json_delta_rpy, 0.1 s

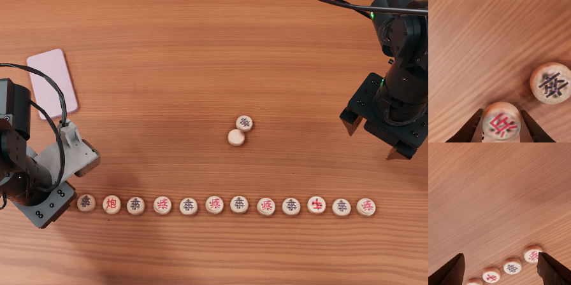R 307 -202 84, -1 0 -100, -60 -80 0, 58. L 235 260 19, 13 -6 -99, -67 -74 -4, 23. Camera -7 20 707, 44 1 -90, 1 -100 0

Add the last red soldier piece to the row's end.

{"right": {"grip": 0.64}, "left": {"position": {"x": 0.2, "y": -0.7, "z": 0.4}, "grip": 0.00}}
